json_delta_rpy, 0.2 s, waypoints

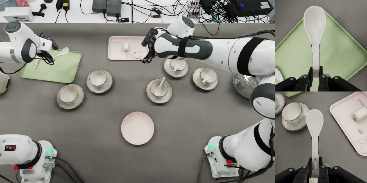R 496 -80 212, 4 46 -89, 89 -42 -18, 16. L 562 511 130, 18 -1 -98, -78 -61 -14, 16. Camera -52 2 1039, 39 -4 -92, -3 -100 3

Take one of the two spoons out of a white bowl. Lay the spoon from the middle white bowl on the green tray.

{"right": {"position": {"x": -29.2, "y": 47.0, "z": 0.3}, "rotation": {"roll": 1.2, "pitch": -11.7, "yaw": 19.7}, "grip": 0.00}, "left": {"position": {"x": 11.8, "y": 66.1, "z": -23.8}, "rotation": {"roll": -2.5, "pitch": 6.2, "yaw": 29.9}, "grip": 0.00}}
